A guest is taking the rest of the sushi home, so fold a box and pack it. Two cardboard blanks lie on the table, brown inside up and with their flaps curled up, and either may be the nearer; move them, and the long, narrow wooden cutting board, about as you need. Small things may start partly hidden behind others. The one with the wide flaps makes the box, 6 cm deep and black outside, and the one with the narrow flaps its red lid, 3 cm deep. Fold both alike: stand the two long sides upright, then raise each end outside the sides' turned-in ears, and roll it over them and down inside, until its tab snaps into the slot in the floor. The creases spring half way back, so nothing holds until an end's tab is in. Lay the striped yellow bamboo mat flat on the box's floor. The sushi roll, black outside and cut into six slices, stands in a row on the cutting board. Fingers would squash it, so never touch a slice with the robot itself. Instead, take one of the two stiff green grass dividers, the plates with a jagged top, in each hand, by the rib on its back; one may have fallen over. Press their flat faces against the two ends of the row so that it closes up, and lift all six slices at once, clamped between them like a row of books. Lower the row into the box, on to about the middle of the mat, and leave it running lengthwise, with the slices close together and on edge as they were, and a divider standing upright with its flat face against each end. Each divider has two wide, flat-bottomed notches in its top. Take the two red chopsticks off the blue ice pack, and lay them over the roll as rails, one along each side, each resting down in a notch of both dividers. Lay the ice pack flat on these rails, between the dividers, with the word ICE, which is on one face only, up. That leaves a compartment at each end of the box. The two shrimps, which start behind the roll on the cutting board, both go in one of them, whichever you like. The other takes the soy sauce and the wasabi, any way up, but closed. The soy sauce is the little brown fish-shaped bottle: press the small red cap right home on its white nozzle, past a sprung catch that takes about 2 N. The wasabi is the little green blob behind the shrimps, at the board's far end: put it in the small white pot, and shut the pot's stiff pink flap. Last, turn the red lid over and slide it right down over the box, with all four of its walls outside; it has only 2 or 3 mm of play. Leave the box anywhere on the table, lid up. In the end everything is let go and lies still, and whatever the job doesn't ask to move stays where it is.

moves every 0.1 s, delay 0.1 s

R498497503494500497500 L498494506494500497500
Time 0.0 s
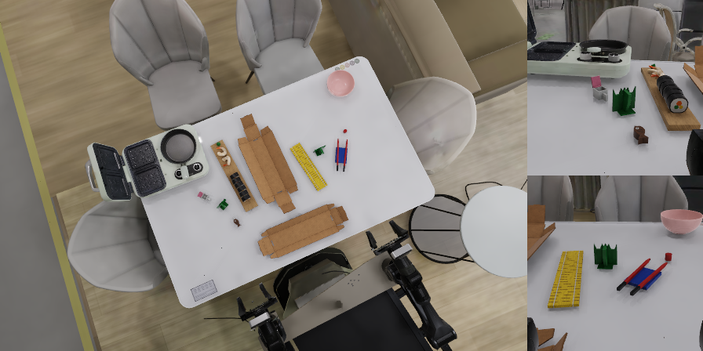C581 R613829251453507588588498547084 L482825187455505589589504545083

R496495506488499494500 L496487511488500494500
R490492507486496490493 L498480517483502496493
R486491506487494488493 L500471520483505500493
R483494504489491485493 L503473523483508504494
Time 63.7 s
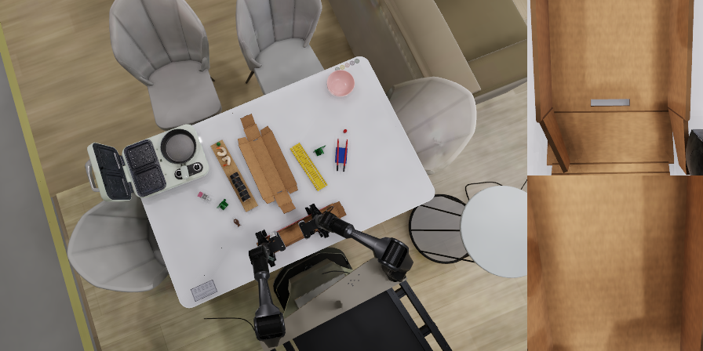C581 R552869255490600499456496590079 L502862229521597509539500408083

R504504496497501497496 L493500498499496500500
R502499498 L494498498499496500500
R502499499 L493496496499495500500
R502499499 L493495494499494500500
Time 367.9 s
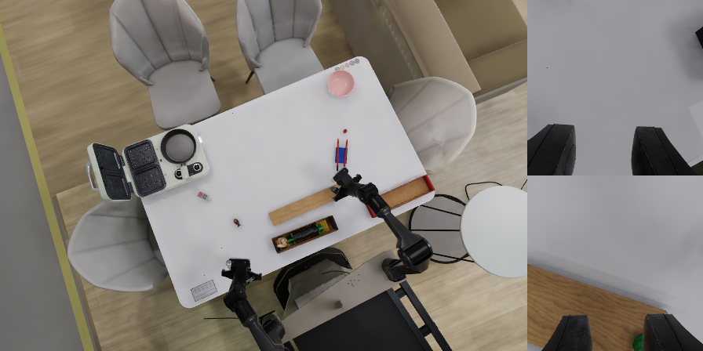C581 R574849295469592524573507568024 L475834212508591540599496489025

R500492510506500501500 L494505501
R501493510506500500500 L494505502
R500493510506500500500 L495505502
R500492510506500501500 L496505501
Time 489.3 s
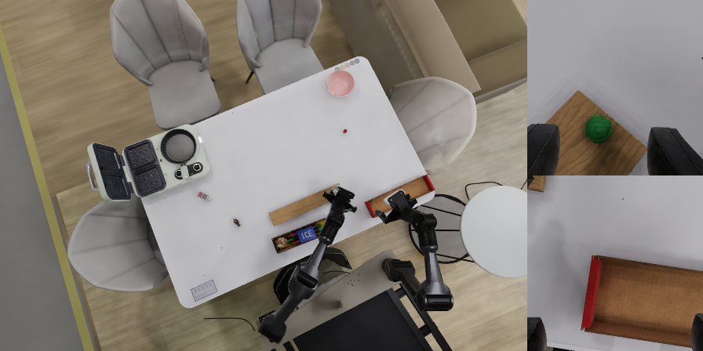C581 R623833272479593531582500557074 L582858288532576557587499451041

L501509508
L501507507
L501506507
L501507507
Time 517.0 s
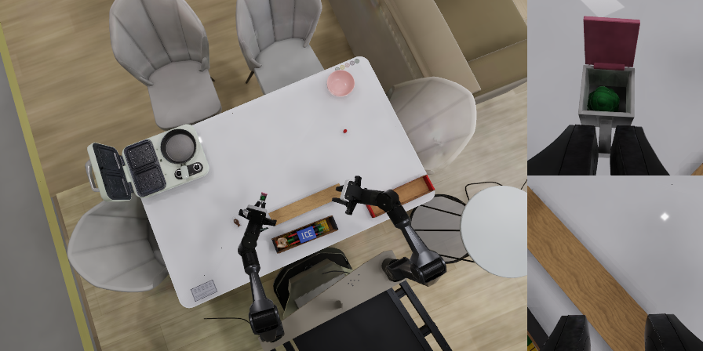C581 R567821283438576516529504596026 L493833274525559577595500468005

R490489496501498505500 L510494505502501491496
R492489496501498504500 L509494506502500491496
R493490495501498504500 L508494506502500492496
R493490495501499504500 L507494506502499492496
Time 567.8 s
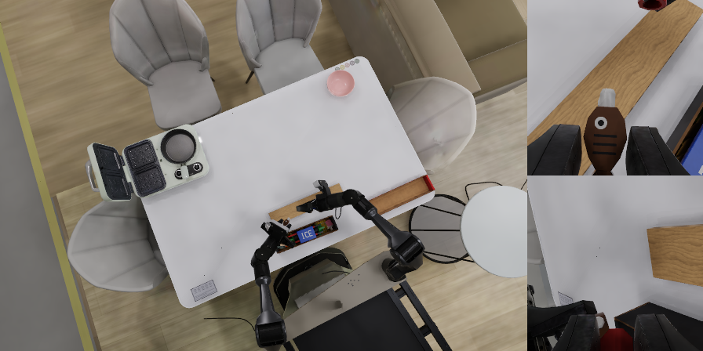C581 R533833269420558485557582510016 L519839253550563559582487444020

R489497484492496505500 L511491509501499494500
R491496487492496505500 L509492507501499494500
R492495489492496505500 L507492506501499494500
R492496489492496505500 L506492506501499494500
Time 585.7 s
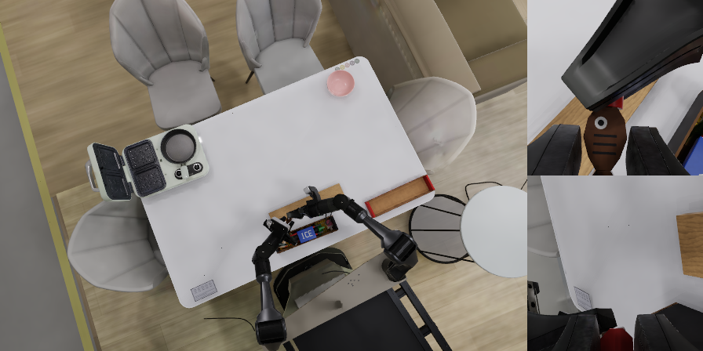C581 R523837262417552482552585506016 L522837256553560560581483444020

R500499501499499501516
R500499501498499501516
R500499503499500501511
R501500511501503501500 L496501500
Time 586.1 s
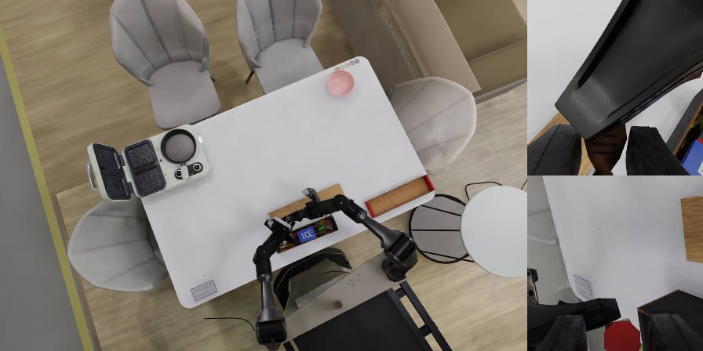C581 R523836259417551477552585506029 L523836256554560559581483444020

R501500514501504500500 L496502499
R501500514501504500500 L496501500
R501500514501504501500 L496501500
R501500514501504501500 L497501499
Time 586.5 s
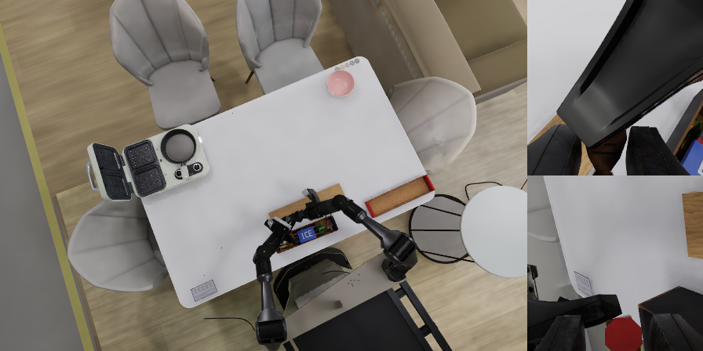C581 R523836258418551476552586506031 L523836256554559560581483444020

R501500514502504501500 L497501499
R507494523502504500500 L497501499
R512488531502504500500 L497502499
R516482538501504500500 L497501499
R520480543501505500500 L498502499
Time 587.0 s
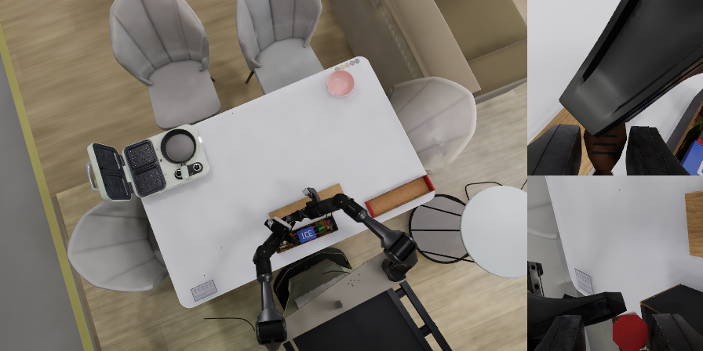C581 R523835259418551475551585507031 L523836256554559560581483444020

R530488538501511496500 L498503499
R539497530501516492500 L498504499
R533501523501516492500 L498504499
R535504523501518491500 L498504499
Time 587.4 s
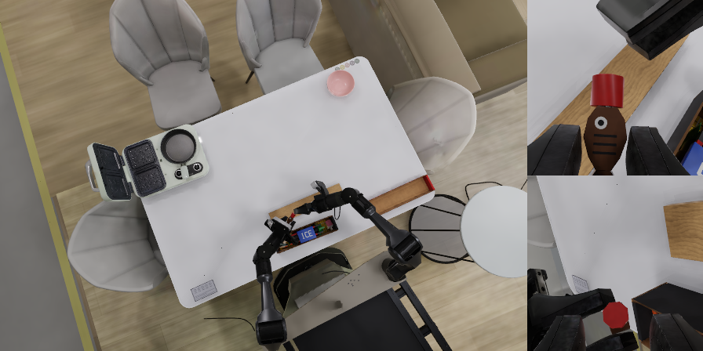C581 R531831265419555477555583504031 L523835256554559560581483444020

R539506526502520489500 L498504499
R533506526502518491500 L499503499
R536507527503520490500 L512501497492501499500
R541508527503521489500 L525499495486501497500
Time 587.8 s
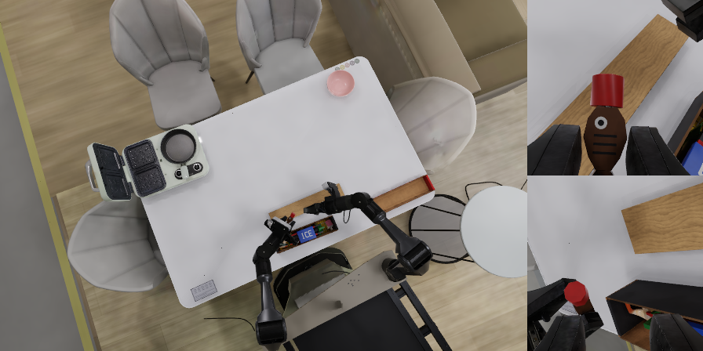C581 R542831266424564486565576497031 L523835256554559560581483444020

R534508527503519491500 L523498495487501497500
R537508528503520490500 L528498493485501497500
R541509528503521489500 L530498492483501498500
R535508527503519491500 L524499494486500499500
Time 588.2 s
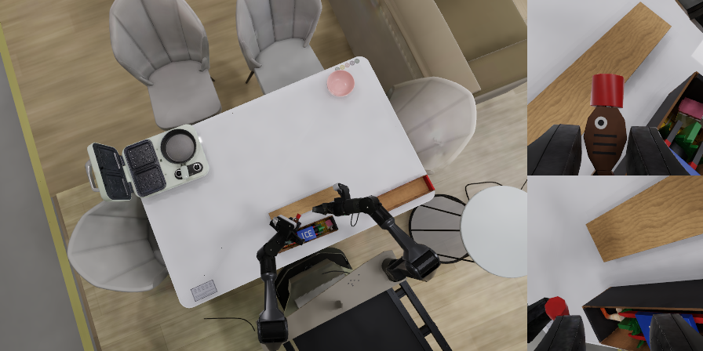C581 R553832266432573495573567486031 L530834255556566550580472447020

R538509528504519490500 L524499493485499500500
R542510529504520488500 L524500493484498501500
R535509528504518490500 L520500495487497501500
R539510527504519490500 L520501494486496503500
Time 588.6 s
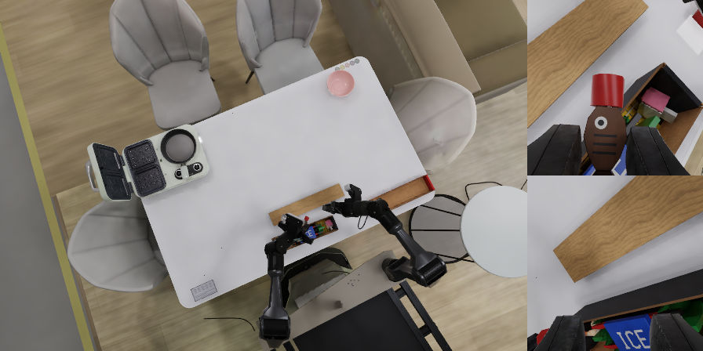C581 R564833268441580503578558476031 L538834252557573538580462454020

R543511526504520488500 L521502494485495504500
R537510524504517490500 L517501497489495504500
R537510524504517490500 L516502497490493505500
R537510524504516490500 L514503498491493506500
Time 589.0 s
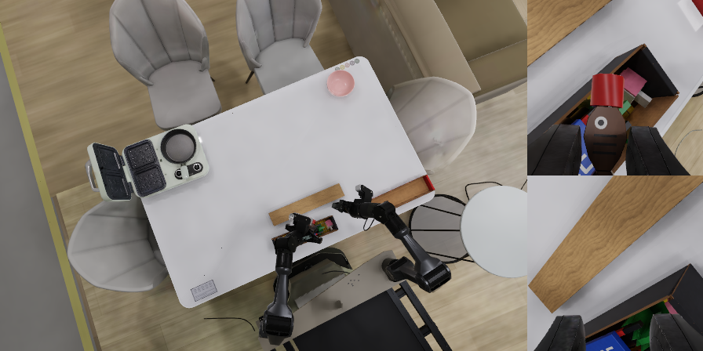C581 R574834269451586511579549465031 L545834249553580527583457464020

R537510525504516490500 L514503499491492506500
R528509524504512492500 L509502500495494505500
R524508523505511493500 L506502502497495505500
R523508523505510494500 L505501503498495504500
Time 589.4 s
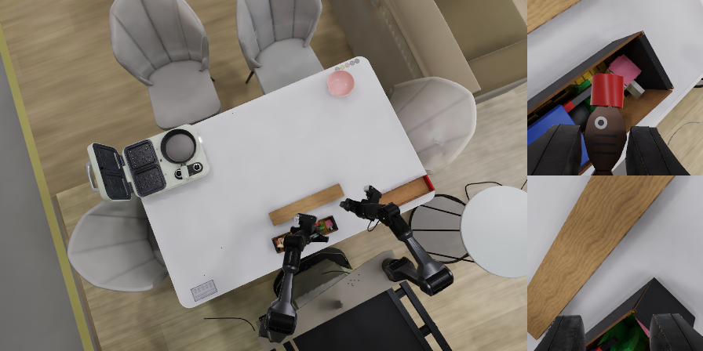C581 R582835270459590514579543457031 L549835248548585522587458473020

R523508523505510494500 L506501504498495504500
R522508523505509494500 L505501503499495504500
R520508522505508494500 L504501504500496504500
R519507522505508495500 L503501504501496504500
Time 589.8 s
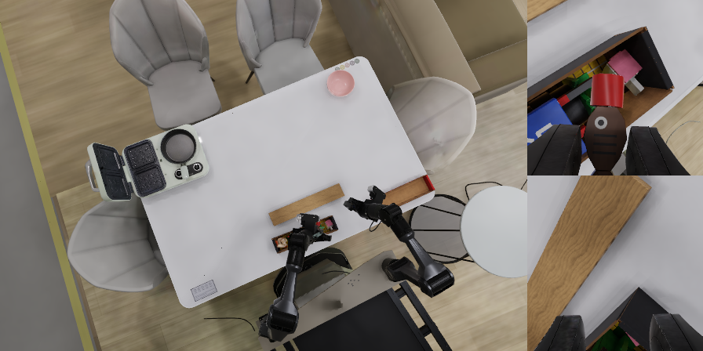C581 R587836270465592516579538452031 L551836247544588519589460480020

R519507522505508495500 L504500504501497504500
R519507522505508495500 L504500504501497504500
R517507522505507496500 L503500505501497503500
R514507522505506496500 L501500505502498502500
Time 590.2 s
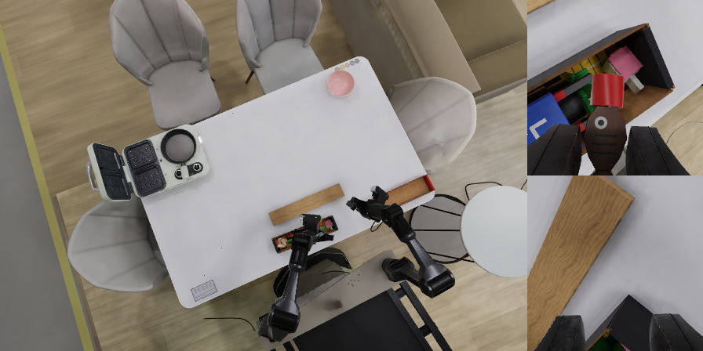C581 R590836270469593517578535448031 L552837246541589518591461483020

R512507521506505497500 L500499506503499502500
R510507521506504497500 L500499506503499502500
R509506521506504498500 L500498506503499502500
R509506522506504498500 L500498506503499502500
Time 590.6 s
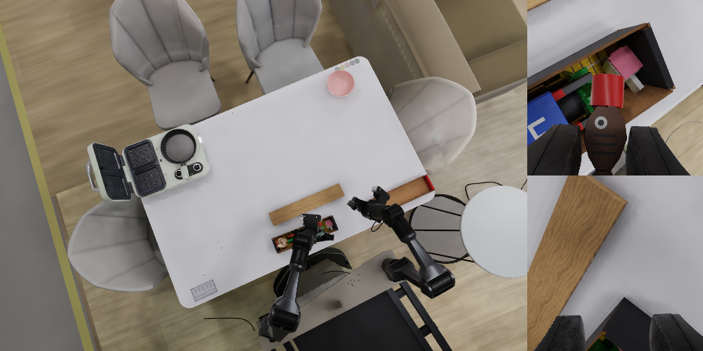C581 R591836270470594517578535447031 L552837246541590517591462485020

R509506522506504498500 L499498506504500502500
R509506522506504498500 L499499506504500502500
R509506522506504498500 L499499506504500502500
R509506522506504498500 L499499505504500502500
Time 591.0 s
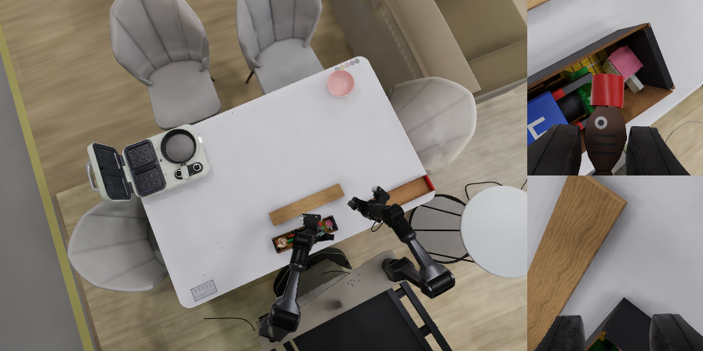C581 R591836270470594517578535447031 L552837246541590517591462485020

R506505520506503498500 L499499506504500502500
R503504516505502499500 L499499506504500502500
R501502510503501500500 L499499506504500502500
R500501507 L500499506504500502500
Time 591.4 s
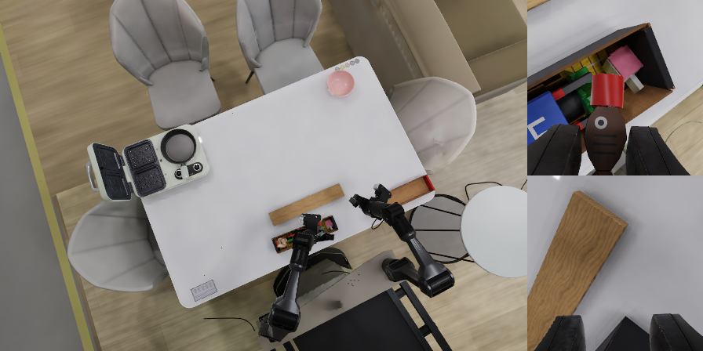C581 R593837274472594521577535447031 L552837246541590517591462485020

R500501507 L499499506504500502500
R499501507 L500498505504499501500
R499501506 L500498505503499501500
R499501506 L500498506503499501500
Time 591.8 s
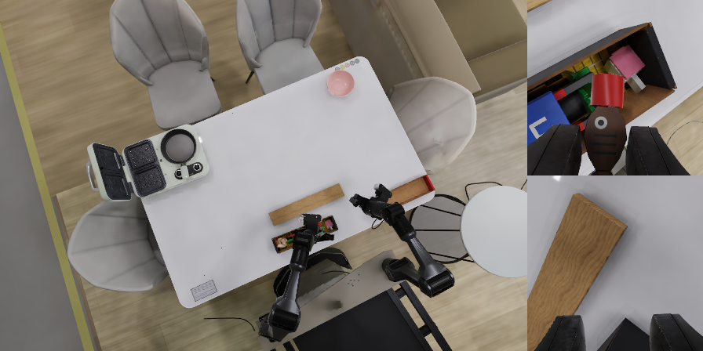C581 R593837274472594521577535446031 L552837246540590517591462485020

R499501506 L500498505503499501500
R499501506 L500498505503499501500
R499501506 L500498505503499501500
R499501505 L500499505503499501500
R500501504 L500498505503499501500
R500500502 L500498505503499500500
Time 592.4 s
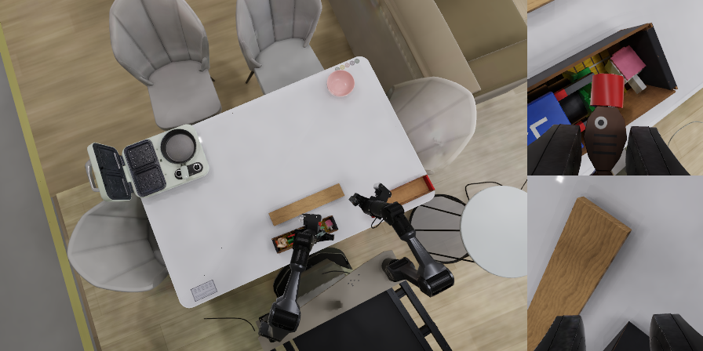C581 R593838275472593522576536446031 L552837246539590517592463485020

L500498505503499500500
L500498505503500500500
L500498505
R516502502500505495500 L506502503500494504500
R531504503499510490500 L512504502497489507500
R530504502499511491500 L511504502497489506500
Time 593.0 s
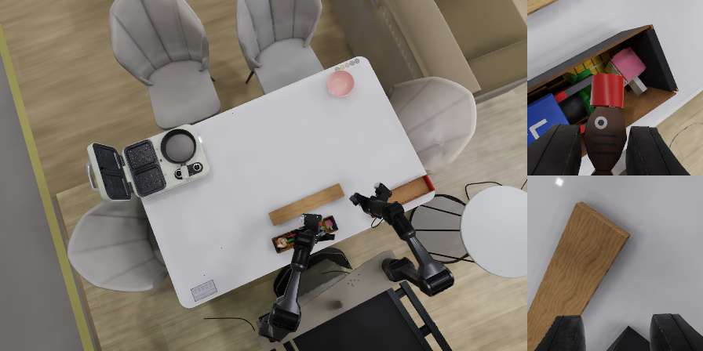C581 R595838276474594523576535445031 L553837247537591518593465487020

R535503500498512489500 L510506502498488507500
R540503500498513488500 L510507502499486509500
R534502499499511490500 L508506502499488508500
R538502499499512489500 L509506503500486507500
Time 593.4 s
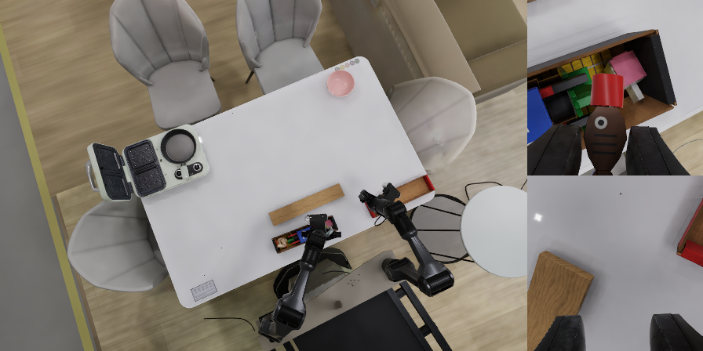C581 R605840278488596525572526435031 L558840246527594518596472501020

R542503499498514487500 L509506505502485508500
R536502498498512489500 L506504505503487507500
R539502498498513487500 L507503506505486507500
R543504498498514486500 L507503508507485508500
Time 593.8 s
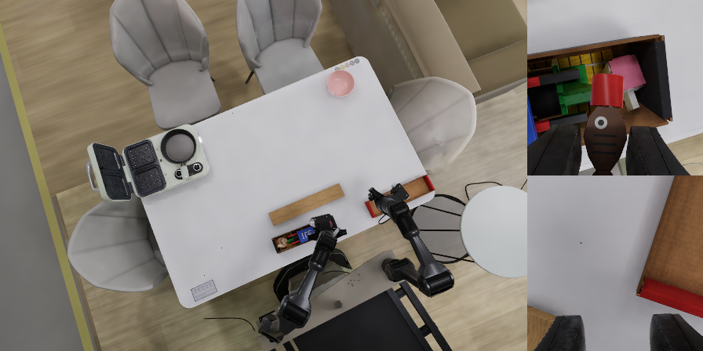C581 R615841279501597525565519427031 L561843246518596520596479516020

R537503497498512488500 L506501509507488507500
R539506497497512487515 L507500509508487505500
R539509497496512487515 L506499510509488505500
R539510497496512487509 L506498510509487504500
